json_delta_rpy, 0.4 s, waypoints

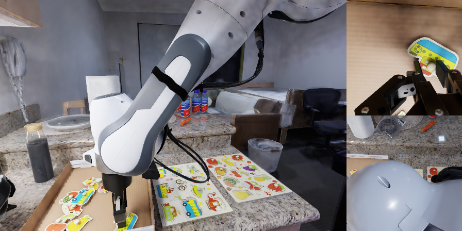R 418 380 20, 0 0 -100, -99 16 0, 26. Camera 10 421 413, 87 -43 -25, -44 -90 0

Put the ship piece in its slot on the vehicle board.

{"arm": {"position": {"x": -1.8, "y": -1.3, "z": 0.0}, "grip": 0.00}}
